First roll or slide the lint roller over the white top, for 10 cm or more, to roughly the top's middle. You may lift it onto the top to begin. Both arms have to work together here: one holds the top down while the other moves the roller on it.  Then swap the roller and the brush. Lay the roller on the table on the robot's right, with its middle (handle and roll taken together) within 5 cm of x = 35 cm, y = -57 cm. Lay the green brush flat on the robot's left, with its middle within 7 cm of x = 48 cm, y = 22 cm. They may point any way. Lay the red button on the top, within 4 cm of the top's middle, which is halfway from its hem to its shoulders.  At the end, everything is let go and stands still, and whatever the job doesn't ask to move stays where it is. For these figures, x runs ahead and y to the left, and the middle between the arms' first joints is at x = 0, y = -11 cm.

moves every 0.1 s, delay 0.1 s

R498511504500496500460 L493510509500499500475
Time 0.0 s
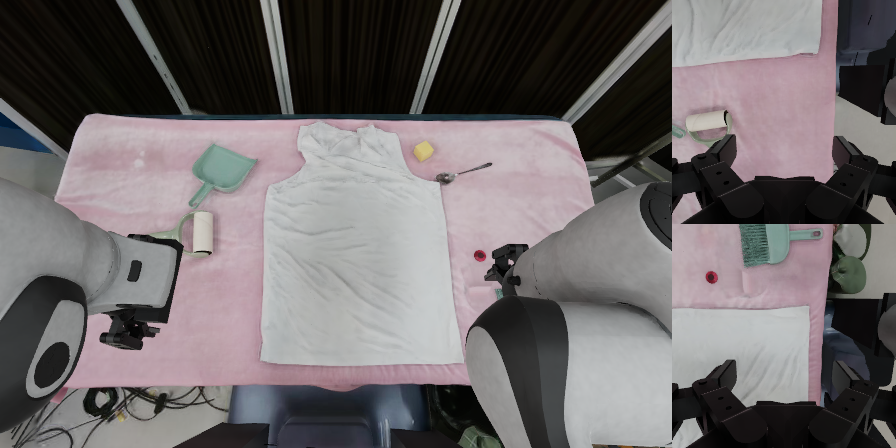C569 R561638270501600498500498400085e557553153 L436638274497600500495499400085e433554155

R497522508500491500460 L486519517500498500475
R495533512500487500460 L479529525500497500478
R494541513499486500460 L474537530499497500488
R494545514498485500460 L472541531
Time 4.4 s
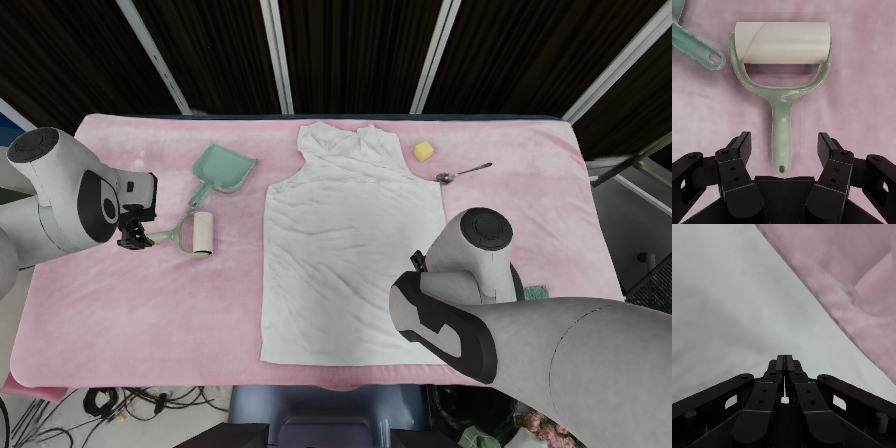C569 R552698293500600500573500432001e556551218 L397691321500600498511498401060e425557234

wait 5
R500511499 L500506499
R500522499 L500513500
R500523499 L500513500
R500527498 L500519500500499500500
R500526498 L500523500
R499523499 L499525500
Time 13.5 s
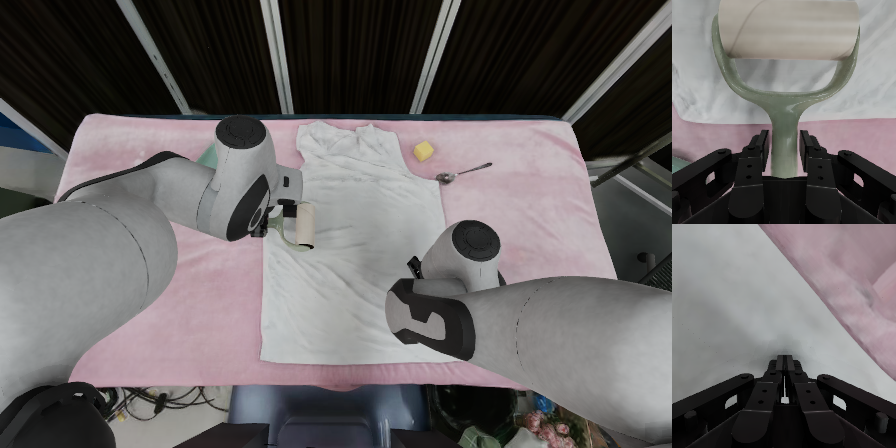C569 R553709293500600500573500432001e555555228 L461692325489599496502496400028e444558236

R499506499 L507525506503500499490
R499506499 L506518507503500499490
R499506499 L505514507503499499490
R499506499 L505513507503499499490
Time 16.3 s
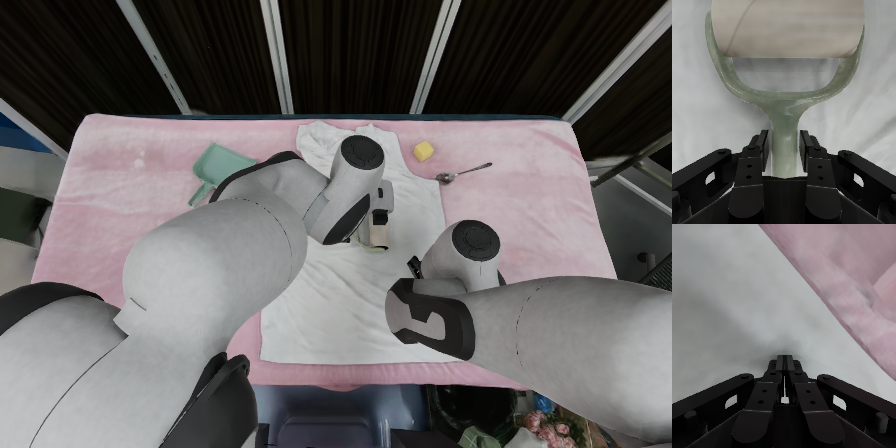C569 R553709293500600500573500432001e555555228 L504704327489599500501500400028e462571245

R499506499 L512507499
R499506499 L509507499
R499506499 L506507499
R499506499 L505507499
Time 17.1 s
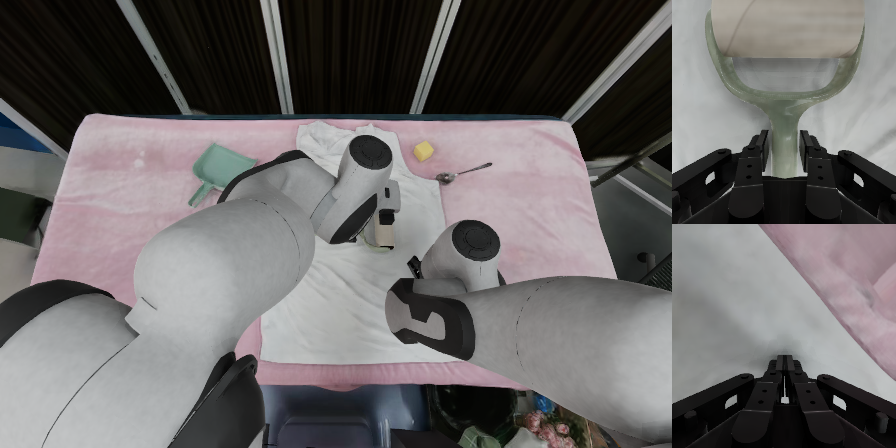C569 R553709293500600500573500432001e555555228 L507704327489599499502500400028e463572245

R499506499 L501506498
R499506499 L501506498
R499506499 L501506498
R499506499 L501506498
R499506499 L501506498
R499506499 L501506498
R499506499 L501506498
R499506499 L501506498
R499506499 L501505498499500499533
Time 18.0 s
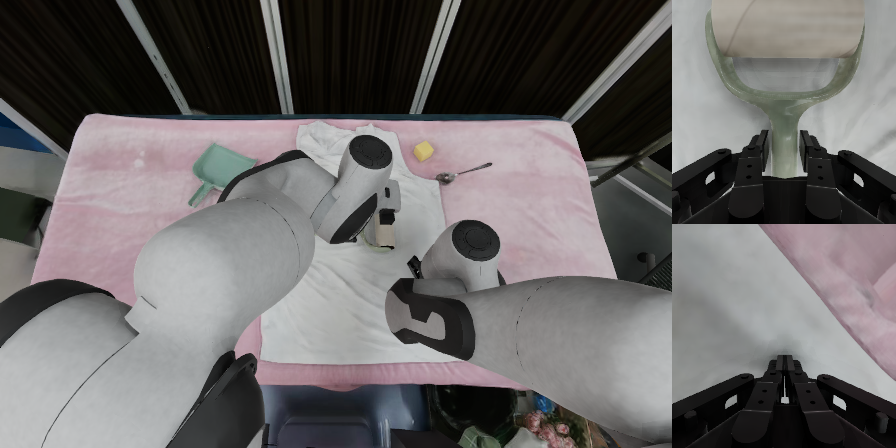C569 R553709293500600500573500432001e555555228 L507704328490599499502500400028e463573246

R499506499 L501505498499500499533
R499506499 L501504498499500499533
R499506499 L500500500500500499524
R499506498 L499480504501500499514
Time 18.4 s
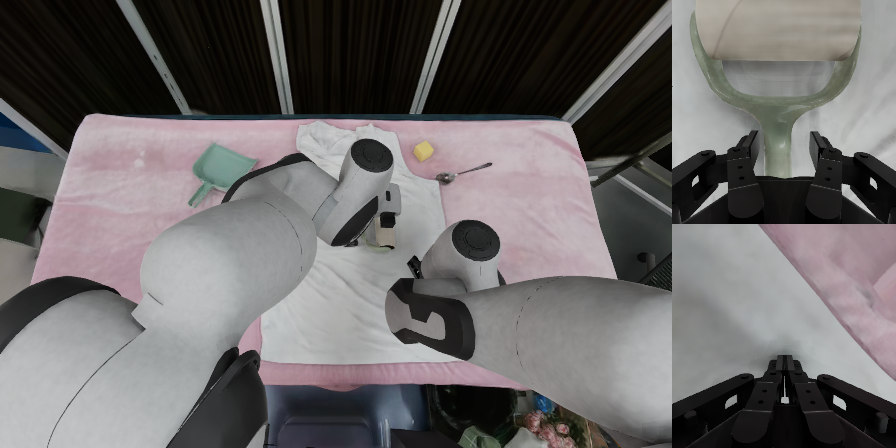C569 R553709293500600500573500432001e555555228 L508707326489599498502498400051e463573246

R499506498 L498461506502500499505
R499492498 L497447505
R499479498 L495437501
R501465497500496501499 L489434496500500498500
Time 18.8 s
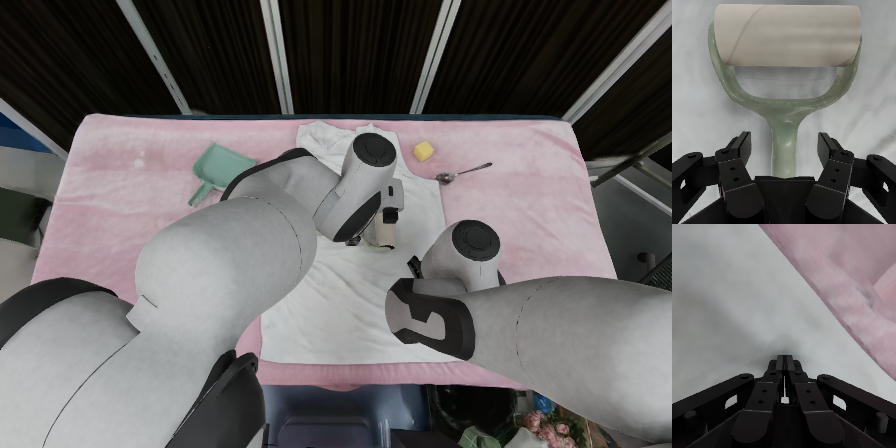C569 R553709294500600500573500432001e555555227 L509702328490599499502499400060e463572245

R504453495499492501499 L485434492
R514450488499488500499 L475441487
R525452481500487500499 L467448481499501497500
R535464474500486500499 L458459474499502497500
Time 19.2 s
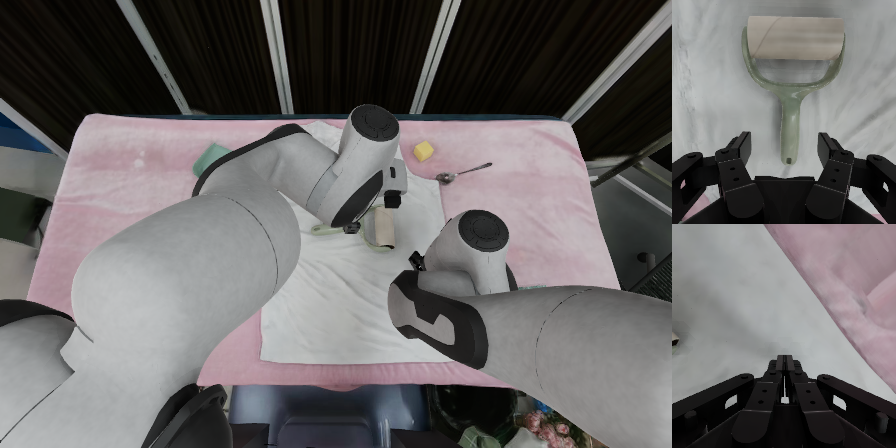C569 R553701295499600500578501438001e556552221 L507686329490600500503500400060e459566240

R542476466499485500499 L452467470498502496500
R545485462499485499499 L448475467498502496500
R545489462499485499499 L447480466499502496500
R544491463499484499499 L447483467500502496500
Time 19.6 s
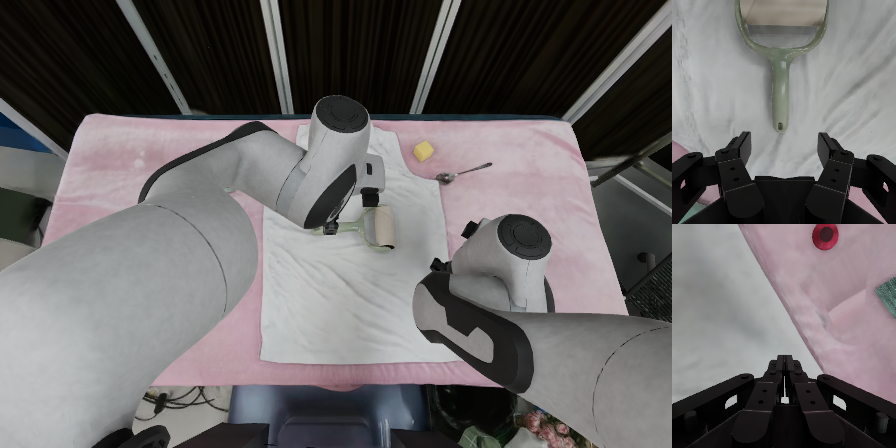C569 R564696290499600501586501450001e560549213 L496680325491600498504499400060e453559233

R543491465500484499499 L448484468501502495500
R543491466500484499499 L449484469502502495500
R542491467501484499499 L449484469502502495500
R541491467501484499499 L449484470503502495500
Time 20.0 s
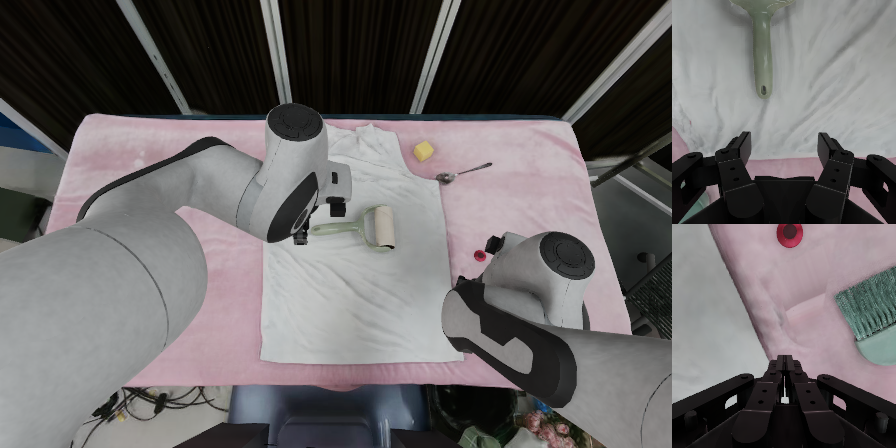C569 R577696282499600499593501463001e562548209 L482678319492600497503497400060e447554227

R541492467501484499499 L450484470503502494500
R540492467501483499499 L450485470503502494500
R539493468501483500499 L450485469503502494500
R538493468501484500499 L451485469503502495500
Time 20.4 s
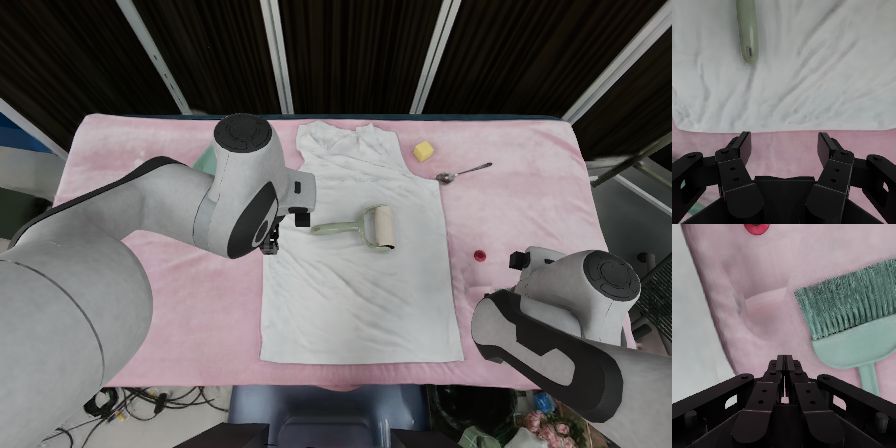C569 R589696275499600499598500478001e565547206 L468676314494600496503497400060e442550219

R538493469501484500499 L452486469503502495500
R535494470501485499499 L456486471503502495500
R530494473502486499499 L461488473503502495500
R524494476502488500499 L468489476503502496500
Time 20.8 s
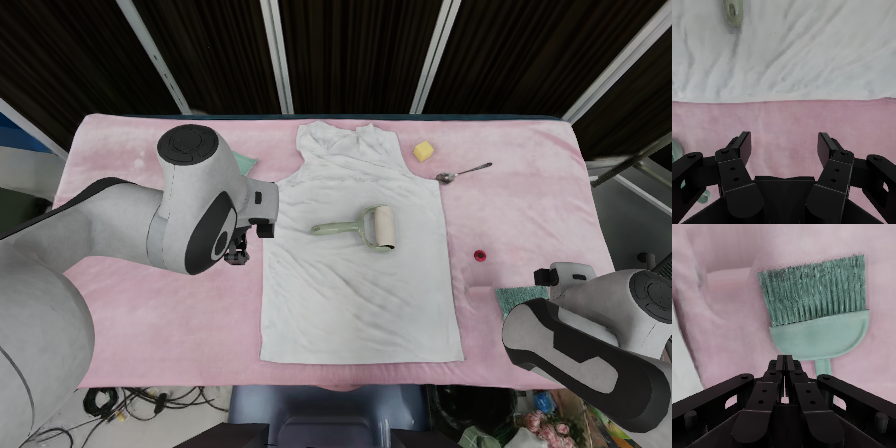C569 R602696269499600499600500493001e568547204 L454674308496600496503496400060e438548212

R513494481501491500499 L479490481504502496500
R510494483501493500499 L484491483504502496500
R507494485501494500499 L486492484504502497500
R507494485501494500499 L485493484503502497500
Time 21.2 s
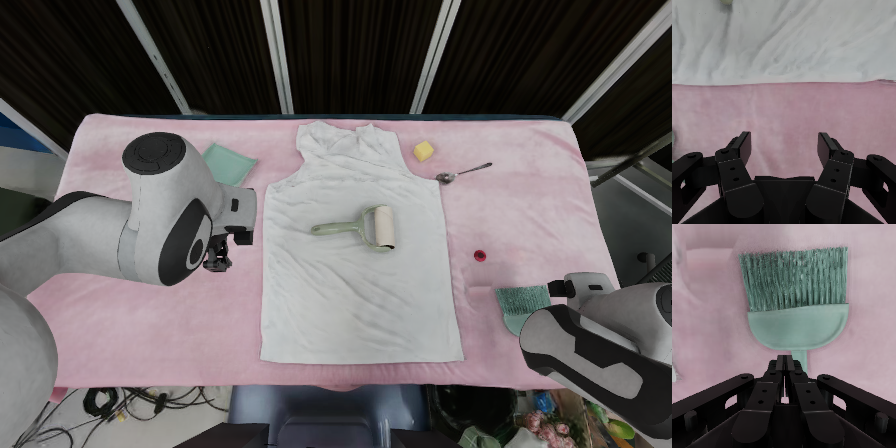C569 R608696265500600499600500501001e569547203 L448673305497600496503496400060e435547208

R507494486501495500499 L485493485503502497500
R507494486501495500499 L485493486503502497500
R506494487501495500499 L486493487503502497500
R506494488501496500499 L487493487503502497500
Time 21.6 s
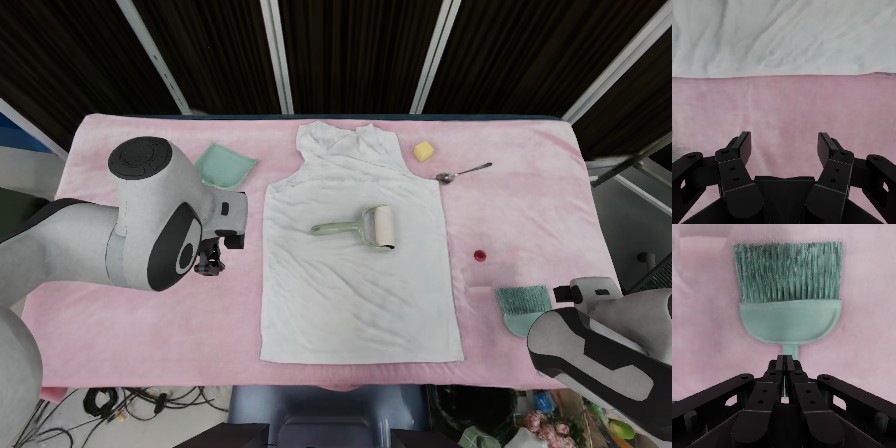C569 R611696263499600499600501506001e570547202 L444673303497600496503496400060e435546206

R506494488501496500499 L488493487503502497500
R503494490501497500499 L491493488503502497500
R501494491 L493493489503502498500
R499494492 L495494489503502498500
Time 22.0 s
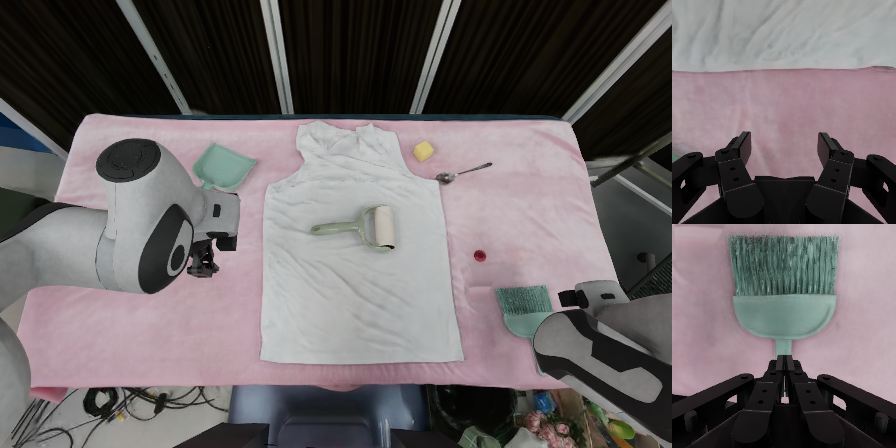C569 R613696262499600499600501509001e570547202 L442673302497600496503496400060e434546205

R498494493 L496494490503502498500
R498494493 L496494490503502498500
R498494493 L496494490503502498500
R497495494 L497494491503502498500
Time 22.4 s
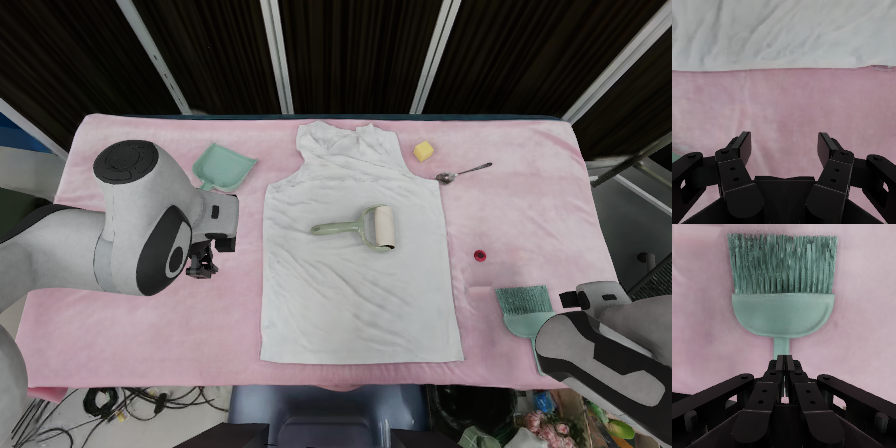C569 R613696262500600499600500510001e570547201 L442672302497600497502497400060e434546204

R496497496 L498495494503501498500
R497498498 L500497497
R498500499
L502501501
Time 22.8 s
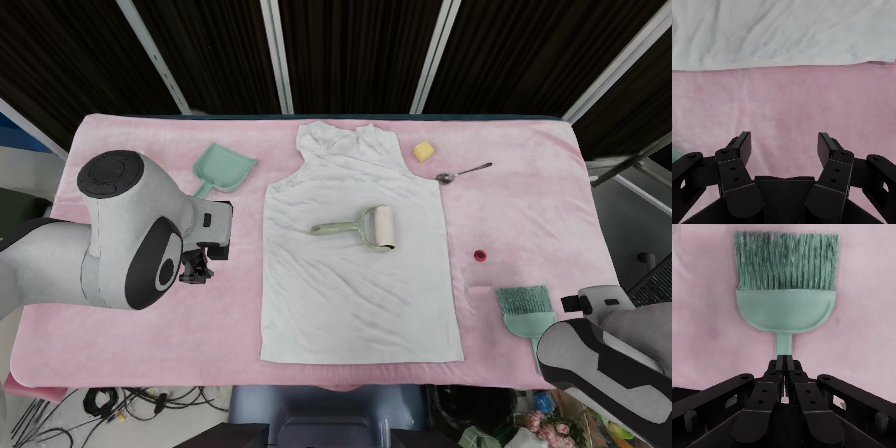C569 R612694260500600501599500510001e570546198 L440671299499600500501500400060e433545200

L502502502
L502502502
L501502502
L501502502
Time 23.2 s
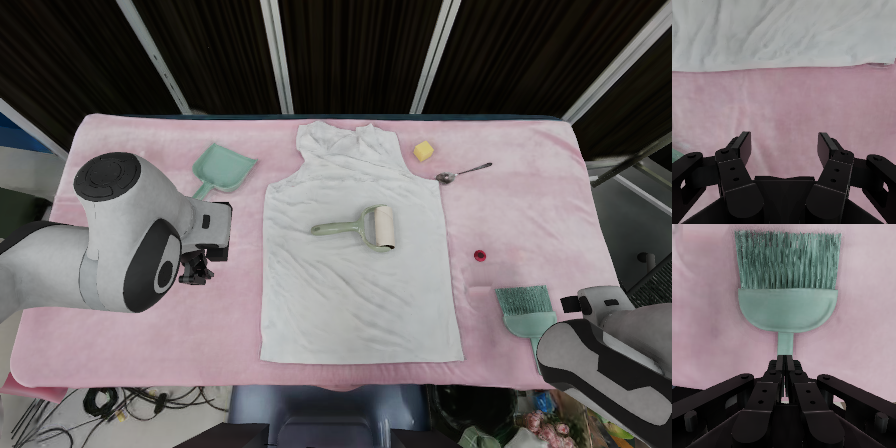C569 R612694260499600501599501510001e570546197 L441671299499600500501500400060e433545199

L501502502
R502501501 L501502502
R502501501 L501502502
R502501501 L501501503
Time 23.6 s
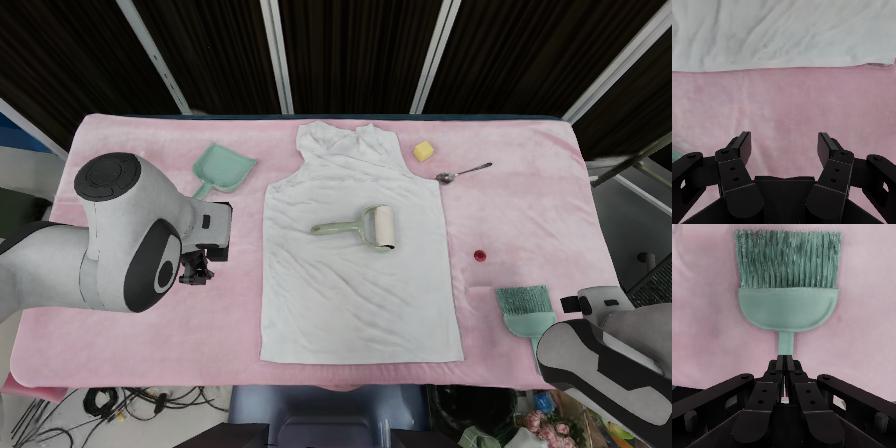C569 R612694260499600500600501510001e570546197 L441671299499600500501500400060e433545199

R502501501 L501500503
R501501501 L501499503
L501499503
L501499502
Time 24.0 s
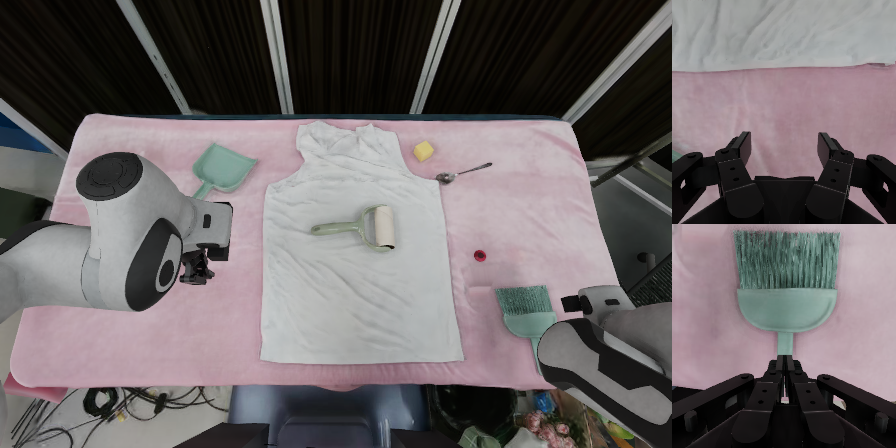C569 R612694260499600500600501510001e570546198 L441671299499600500501500400060e433545200

hold
R500511500500501500540
R500520500500501500540
R500519500500501500540
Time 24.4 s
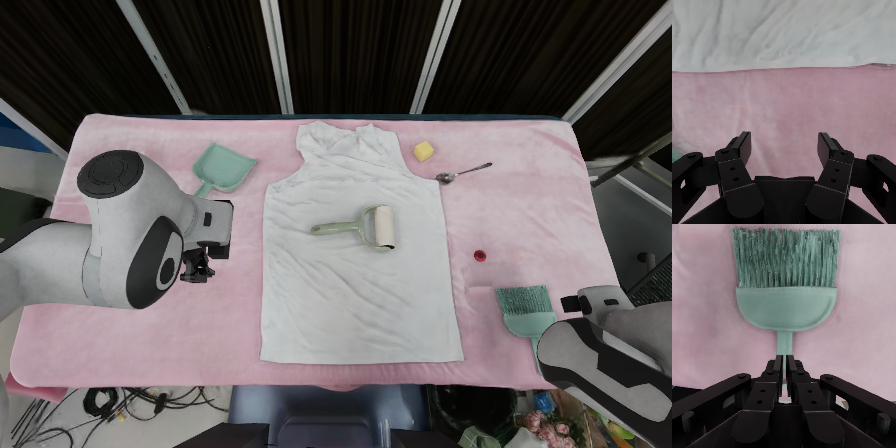C569 R612695260499600499600501509010e570546199 L441671300499600500501500400060e433545200

R500523502501501499536
R500523503501500499526
R500522504502500499517
R500517504502499499508
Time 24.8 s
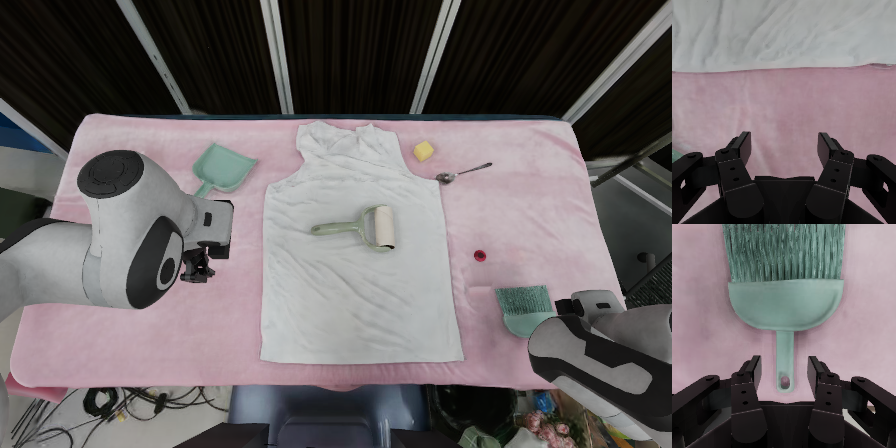C569 R612701259499600498600501507046e571548206 L441671300499600500501500400060e433545200

R500515504
R501513504
R501512504
R502512503
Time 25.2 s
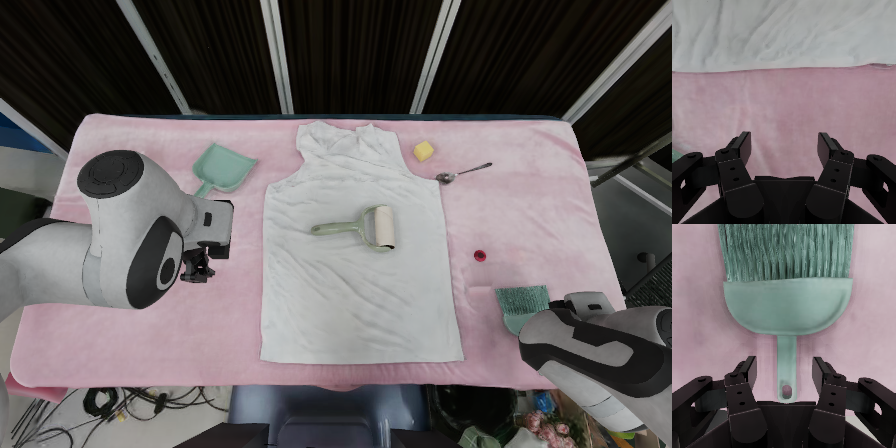C569 R612705259499600498600501507050e572550213 L441671300499600500501500400060e433545200

R503512501
R504511500
R504509500
R504506501
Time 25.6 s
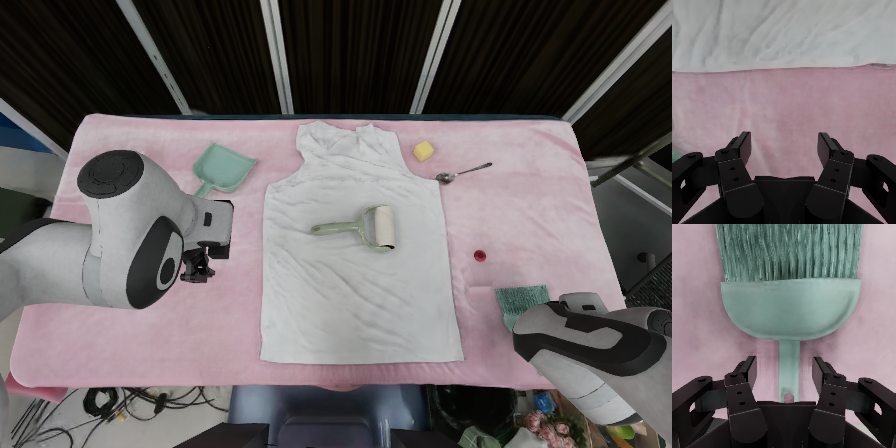C569 R611709259499600498600501507050e572551217 L441671300499600500501500400060e433545200

R504503502
R504501502
R503500502
R503500501
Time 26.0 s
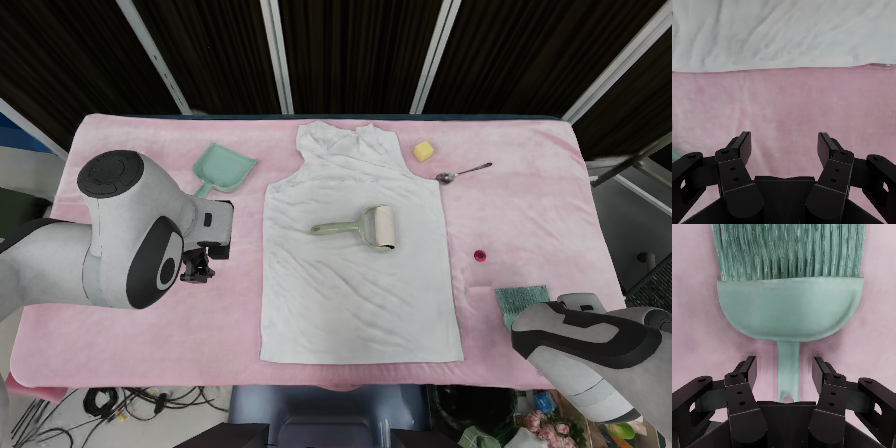C569 R612710259499600498600501507050e573552218 L441671300499600499501500400060e433545200

R502500500
hold
hold
hold
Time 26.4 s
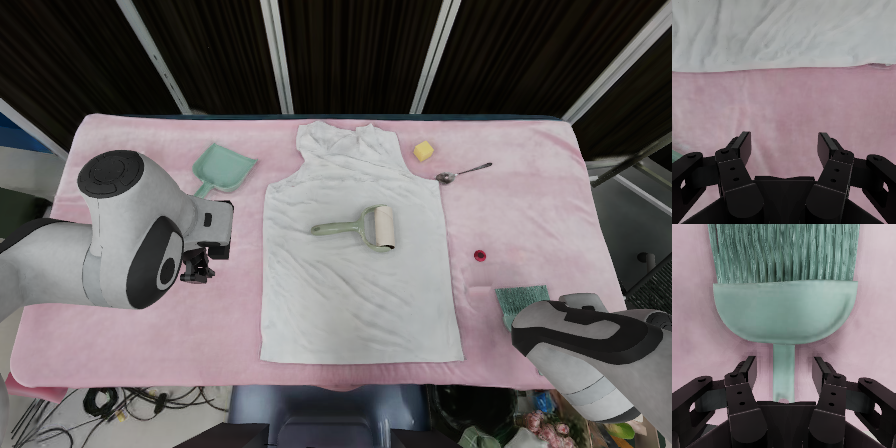C569 R613710260500600500600500508050e573552219 L441671300499600499501499400060e433545200

R499500499
R499500499
hold
R499499499500500500460
R499499499500500500460
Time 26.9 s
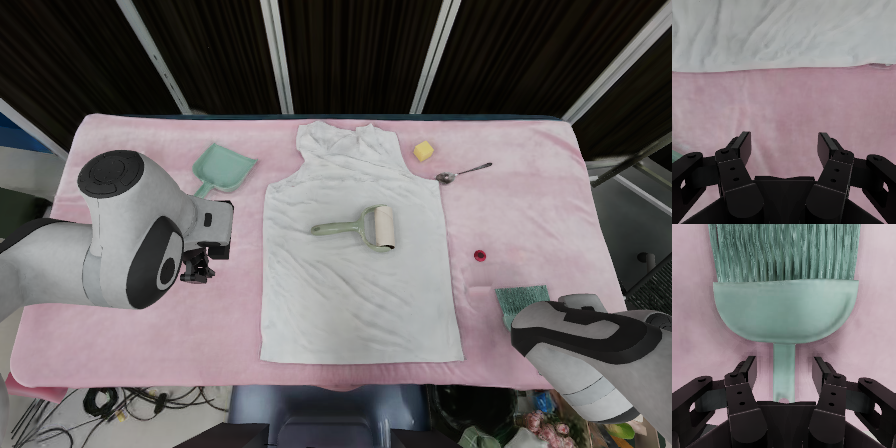C569 R613710259500600500600500508048e573552219 L441671300499600499501499400060e433545200

R499499500500500500460
R500499500500500500464
R500499500500500500473
R500499500500500500481
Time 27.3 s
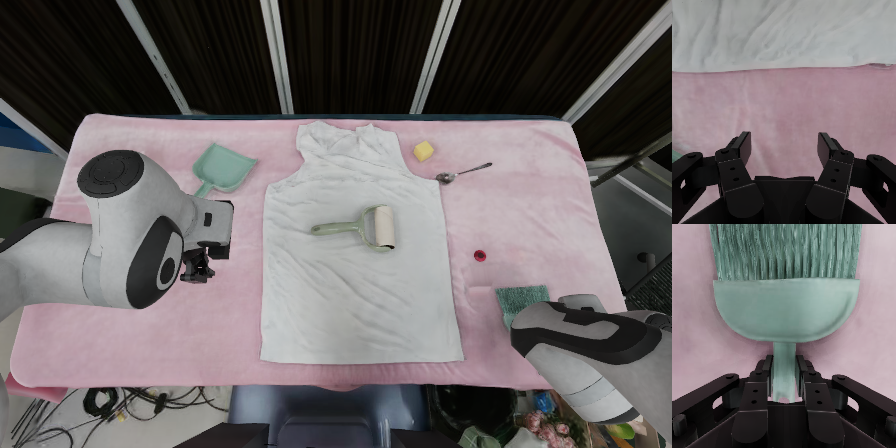C569 R612710259500600500600500508019e573552219 L441671300499600499501499400060e433545200

R500499500500500500481
R500499500500500500481
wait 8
R500484500 L491499496
R499469501 L481498492
R497456501 L473498489
R490448502501504502490 L466498485
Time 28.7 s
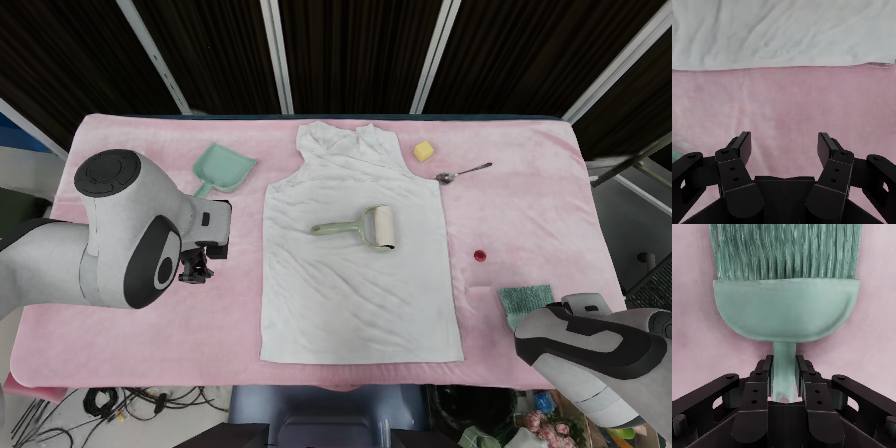C569 R614707259502600499600498509019e572551214 L439671300499600499502499400060e432545199

R486444502502506503490 L463498483
R483445501502507503490 L463498481
R476449502502506502490 L463498481
R471453502501506501490 L463498481500503501500
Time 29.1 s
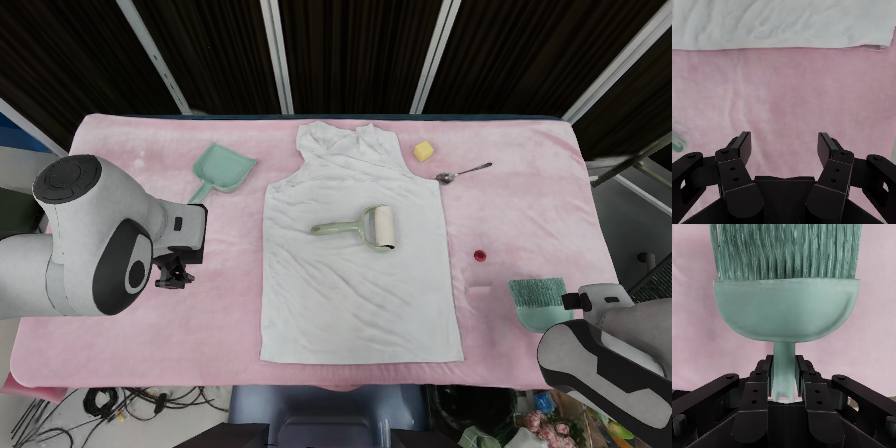C569 R612692261501600499600499506019e570546196 L430670296501600499503499400060e431545196

R467458502500506501490 L464498481500503501500
R461467503500506500490 L464499482500503502500
R457474504500506500490 L464499482501503502500
R455481505500506500490 L465499482501503502500
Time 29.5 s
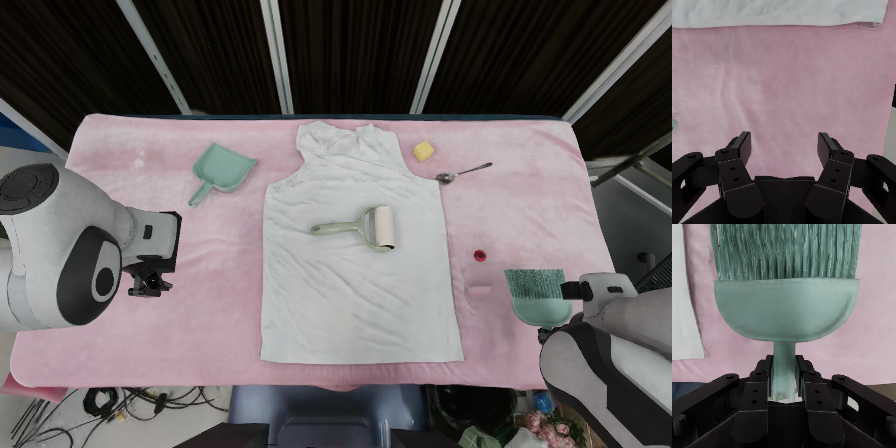C569 R603681263500600500600500501019e566546180 L421669293501600498503498400060e429545192

R452488505499506500490 L465499481
R449493507499506500490 L464499481
R448496508499507501490 L465499481
R446498509499507502490 L465499481
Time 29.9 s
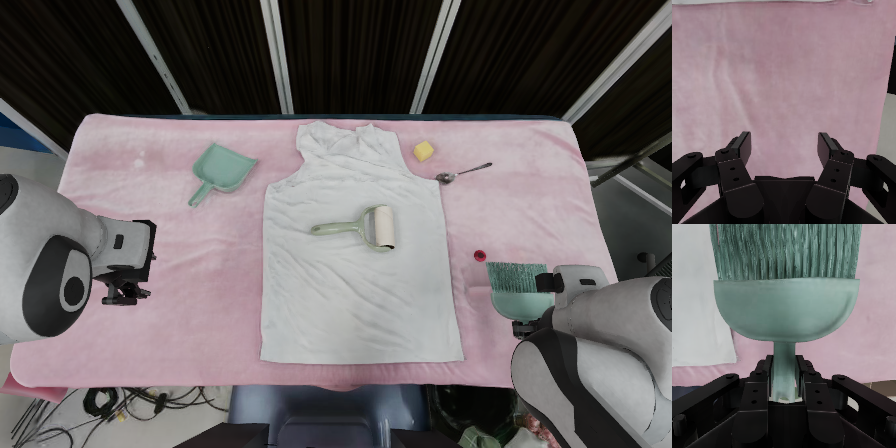C569 R590678265501600501600499496019e563546174 L412668289500600499503499400060e428545188

R446498509499507502490 L465499481
R448498509499507502490 L466499481
R448498509499507501490 L466499481
R447499509499507501490 L466500481
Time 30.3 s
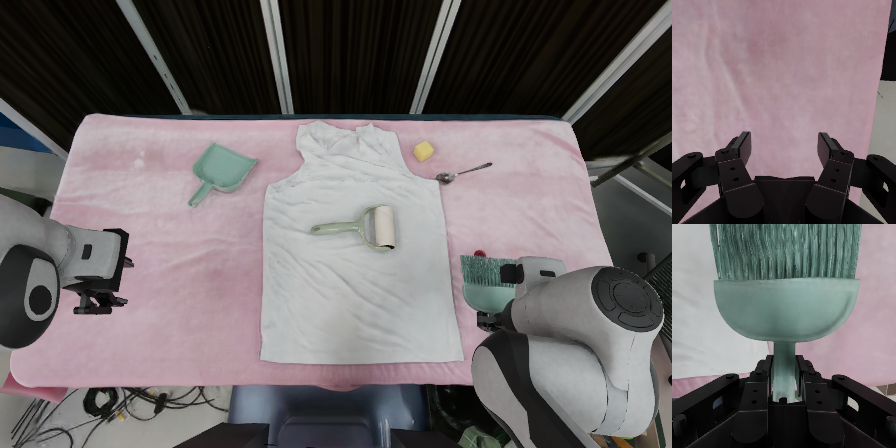C569 R576678268501600501600499491019e562546173 L403667285500600499503499400060e427545185

R448499509499507501490 L466500482
R447500510499507502490 L466500482
R447501511499507502490 L466500482
R448501513499507502490 L466499482
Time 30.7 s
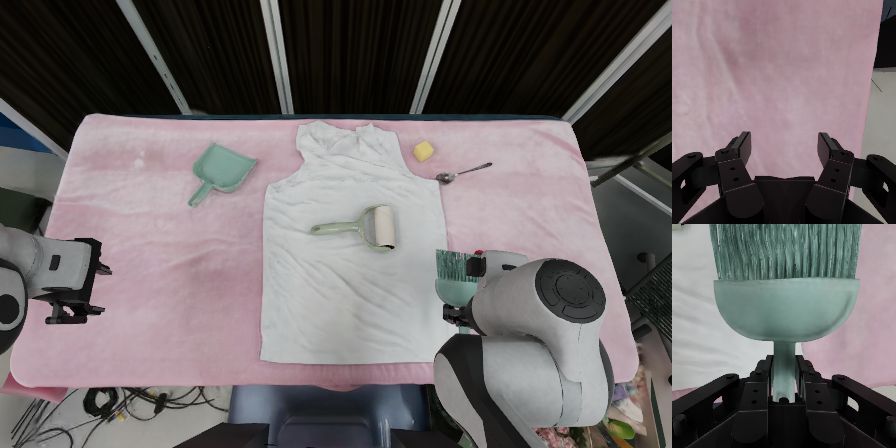C569 R561678270501600501599499486019e561546174 L394666281501600499503499400060e427546183

R448502515499506501490 L466499483
R447503517498506501490 L466498483
R447504518498507501490 L466498484
R445504518498507502490 L470498487
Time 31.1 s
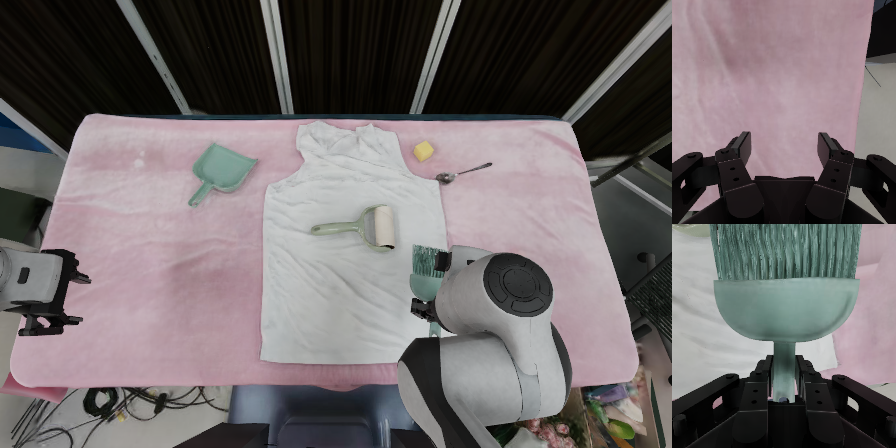C569 R548677272501600502598499481019e560546177 L385666277501600500503500400060e426546181

R444505518498507502490 L474498489
R444505518498507502490 L477498491499502502500
R443506518498507502490 L480499492499502502500
R443506518498507502490 L481499492499503502500
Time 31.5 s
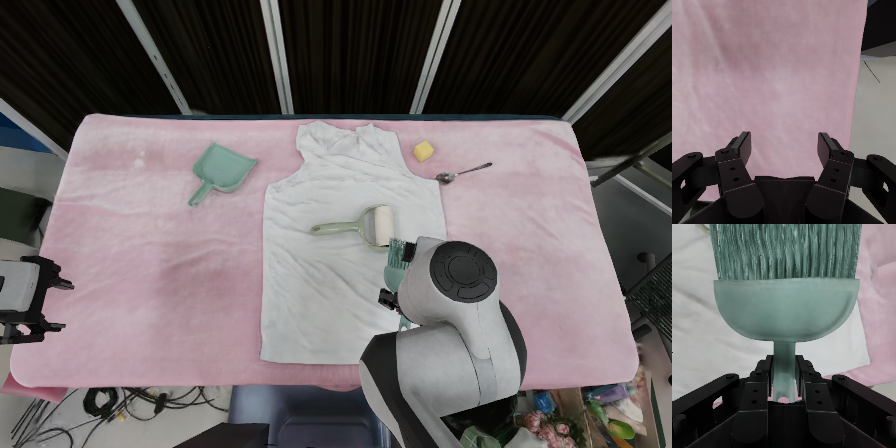C569 R534677275501600502597499476019e558545183 L379665274501600500503500400060e426546180

R443507517498507502490 L482500492499503502500
R442507517498507502490 L485501493499503502500
R440507517498507502490 L488501495499502502500
R440507516498506502490 L490502496499502502500
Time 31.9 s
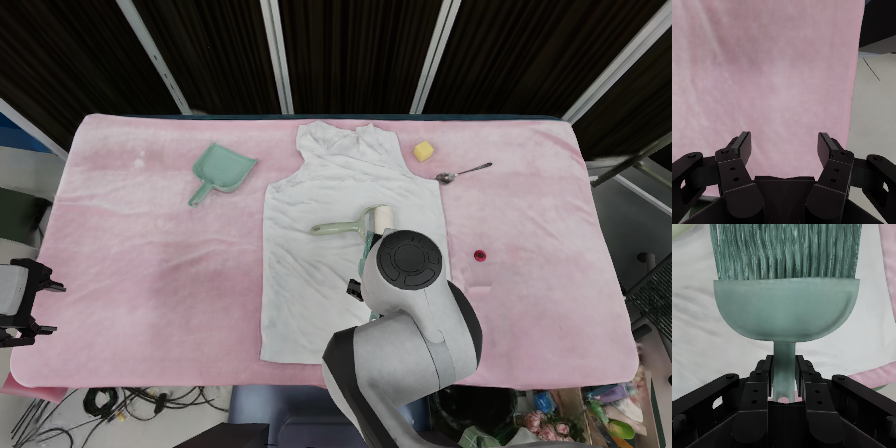C569 R520677278501600502596499471019e555545189 L376664273501600500503500400060e426546180

R440507516498506502490 L491502496499503502500
R440507516498506502490 L491502496499503502500
R442507516497506502490 L491502496499502502500
R442507516497506501490 L493501497
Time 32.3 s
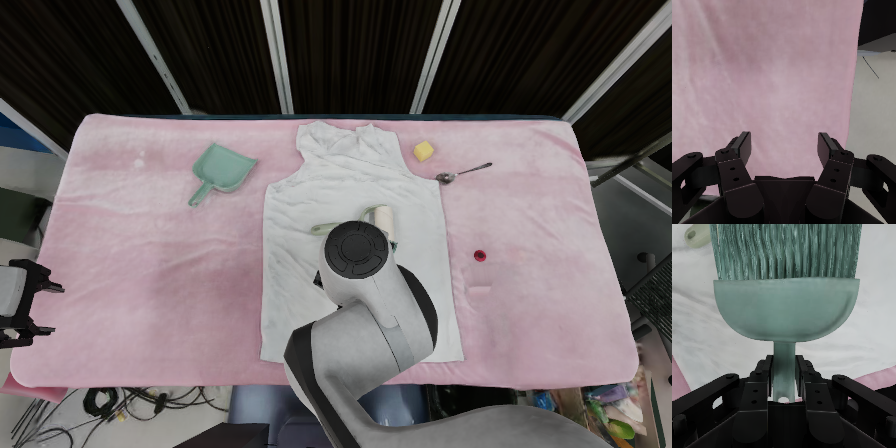C569 R505677282500600502594501466019e551546197 L376664273500600500502500400060e426546180

R443508516497506500490 L495501499
R443508515497506500490 L497501500
R443508514497506500490
R442507514497506500490
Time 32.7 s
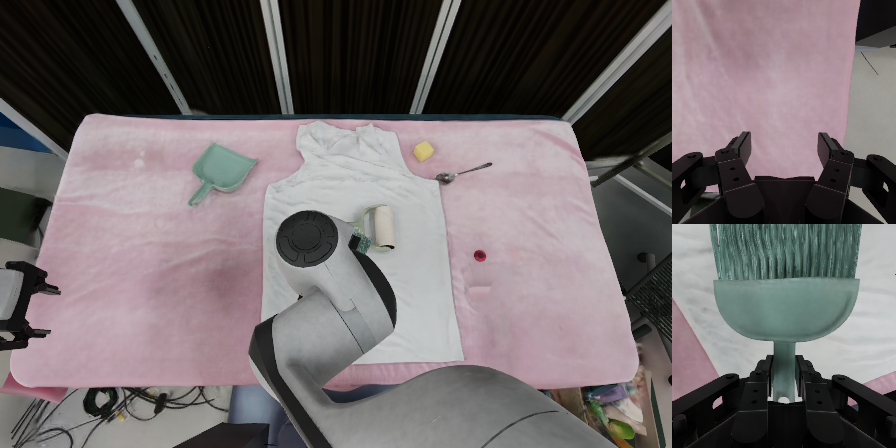C569 R491677285499600503592502461019e547547205 L374664272499600499501499400060e426546180

R443507514496506499490
R443507514496506499490
R442507514496506499490
R442507514497506500490
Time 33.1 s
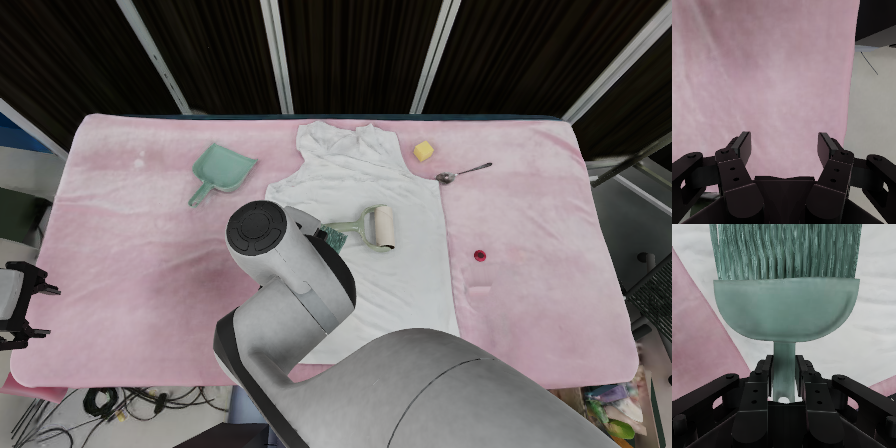C569 R477677288499600503590502456019e542550212 L374665272499600499501499400060e425546180

R442507513497506500490
R441507513497506500490
R442507513496505499490
R441507513496505499490
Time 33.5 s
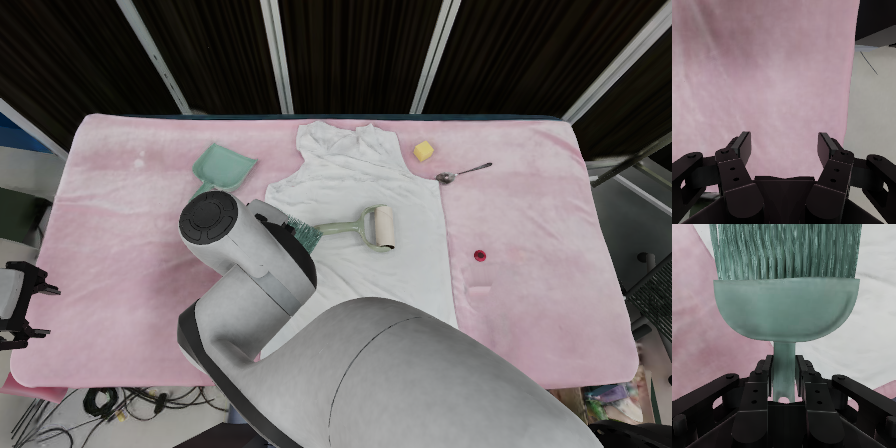C569 R463677292499600503587502452019e537554220 L374665272499600499501499400060e425546181

R441507514497506499490
R441507514497506500490
R441508514497506500490
R442508514497506499490
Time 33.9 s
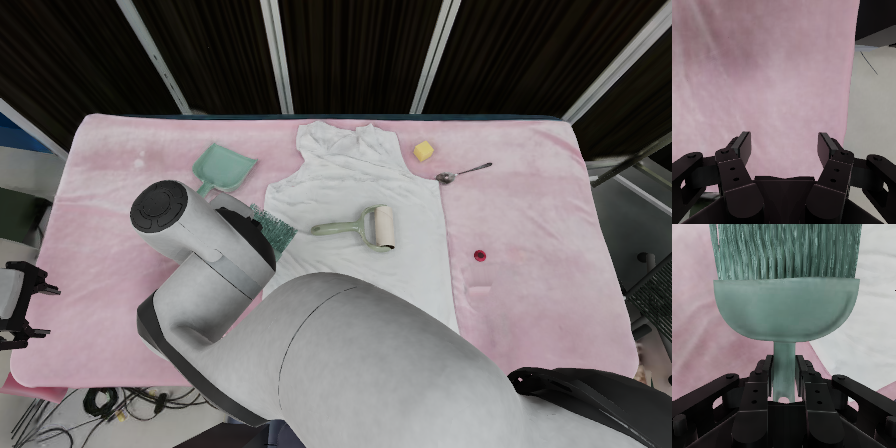C569 R449677294499600502585502448019e530560226 L374665272499600499501499400060e425546181

R443508515497506499490
R442510516498506499490
R442513516498506499490
R443515515498506499490
